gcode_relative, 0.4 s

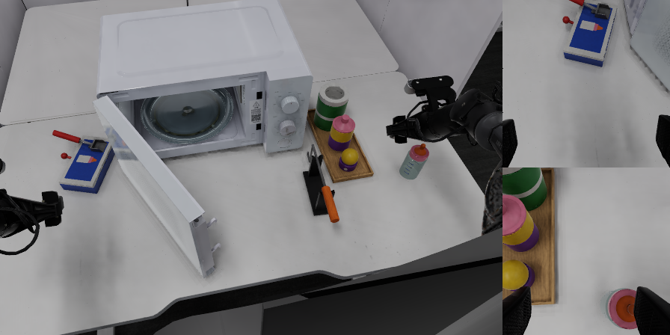R 348 -414 166, 58 -4 -82, -6 -100 1, 73. L 269 349 220, 66 -4 -75, -6 -100 0, 100. Camera -142 37 796, 58 -12 -80, -19 -98 0

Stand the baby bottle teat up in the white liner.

T1 G91 G1 X-32.4 Y-22.0 Z-3.4 A-0.2 B-0.7 C-2.4 S71.9
T2 G91 G1 X0.0 Y0.0 Z0.0 A0.0 B0.0 C0.0 S99.8
